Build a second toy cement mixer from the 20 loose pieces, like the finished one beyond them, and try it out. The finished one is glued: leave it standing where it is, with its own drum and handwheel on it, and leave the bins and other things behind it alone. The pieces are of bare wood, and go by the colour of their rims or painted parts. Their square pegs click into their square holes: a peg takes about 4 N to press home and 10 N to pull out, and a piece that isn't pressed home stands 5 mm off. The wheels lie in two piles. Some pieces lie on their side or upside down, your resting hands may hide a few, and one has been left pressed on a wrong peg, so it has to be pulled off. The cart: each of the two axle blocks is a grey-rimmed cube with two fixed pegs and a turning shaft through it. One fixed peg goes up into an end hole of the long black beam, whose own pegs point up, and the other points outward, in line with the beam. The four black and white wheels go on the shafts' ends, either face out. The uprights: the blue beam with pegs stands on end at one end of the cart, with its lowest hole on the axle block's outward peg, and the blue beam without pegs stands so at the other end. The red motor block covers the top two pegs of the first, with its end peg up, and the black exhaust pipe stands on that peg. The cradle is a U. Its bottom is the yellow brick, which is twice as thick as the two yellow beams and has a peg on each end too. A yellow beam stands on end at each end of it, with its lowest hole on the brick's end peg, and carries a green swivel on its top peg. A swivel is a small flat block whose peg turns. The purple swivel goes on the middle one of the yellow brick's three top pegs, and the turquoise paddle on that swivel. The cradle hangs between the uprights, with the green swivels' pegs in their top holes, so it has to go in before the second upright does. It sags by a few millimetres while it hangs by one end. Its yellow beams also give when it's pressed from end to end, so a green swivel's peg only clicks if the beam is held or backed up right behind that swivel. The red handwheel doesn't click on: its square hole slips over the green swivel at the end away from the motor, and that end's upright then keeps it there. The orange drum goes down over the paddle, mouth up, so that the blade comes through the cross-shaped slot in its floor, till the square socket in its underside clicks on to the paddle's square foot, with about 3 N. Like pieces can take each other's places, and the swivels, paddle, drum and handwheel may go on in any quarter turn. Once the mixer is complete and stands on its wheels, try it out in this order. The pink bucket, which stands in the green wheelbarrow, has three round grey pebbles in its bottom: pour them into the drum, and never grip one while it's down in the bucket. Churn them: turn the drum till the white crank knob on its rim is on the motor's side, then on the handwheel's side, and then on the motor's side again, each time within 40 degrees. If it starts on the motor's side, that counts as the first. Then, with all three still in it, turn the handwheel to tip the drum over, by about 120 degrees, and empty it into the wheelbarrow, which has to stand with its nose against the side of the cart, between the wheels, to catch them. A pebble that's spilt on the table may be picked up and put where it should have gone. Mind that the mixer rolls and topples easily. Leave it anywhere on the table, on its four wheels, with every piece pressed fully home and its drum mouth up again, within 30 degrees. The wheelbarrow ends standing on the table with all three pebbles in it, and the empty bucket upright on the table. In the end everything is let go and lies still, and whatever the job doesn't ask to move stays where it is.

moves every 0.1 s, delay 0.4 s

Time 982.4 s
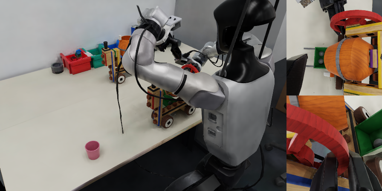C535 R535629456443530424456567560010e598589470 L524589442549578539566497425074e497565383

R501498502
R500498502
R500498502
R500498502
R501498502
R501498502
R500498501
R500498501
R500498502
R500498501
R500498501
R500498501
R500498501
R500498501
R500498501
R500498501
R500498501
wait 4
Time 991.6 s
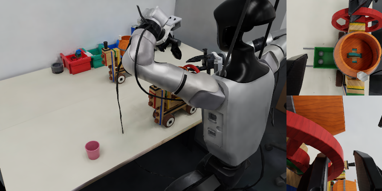C535 R540602450403506477492401512025e627579455 L524589442549578539566497425074e497565383

R501502498
R501502498
R501502499
R501502499
R501502499
R501502499
R501502499
R501502499
R501502499
R510501501
R519500503
R529499506
R534499506
R536499506
R536499505
R523500503
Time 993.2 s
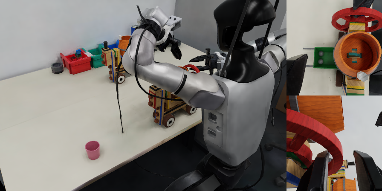C535 R546602451403505477492401512025e629576452 L524589442549578539566497425074e497565383

R512502501
R503502500
R502502501
R502502501
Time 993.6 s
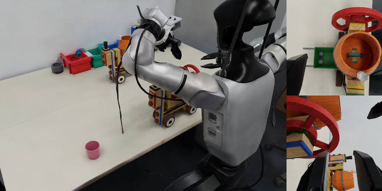C535 R556601453403505476492401512025e631572447 L524589442549578539566497425074e497565383

R502502501
R502502501
R502502501
R501502502
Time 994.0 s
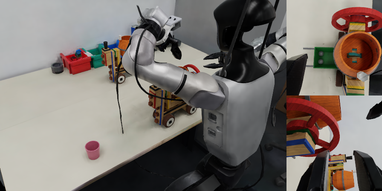C535 R557601453403505476492401513025e631572446 L524589442549578539566497425074e497565383

R501502501
hold
hold
hold
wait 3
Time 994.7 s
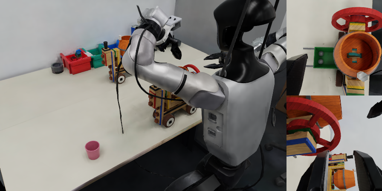C535 R558601453403505476492401513025e631572446 L524589442549578539566497425074e497565383

hold
hold
hold
hold
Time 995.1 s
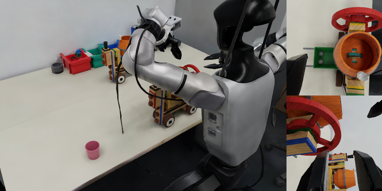C535 R558601453403505476492401513025e631572446 L524589442549578539566497425074e497565383

hold
hold
hold
hold
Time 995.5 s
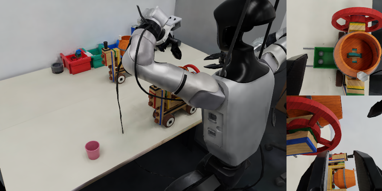C535 R558601453403505476492401513025e631572446 L524589442549578539566497425074e497565383

done
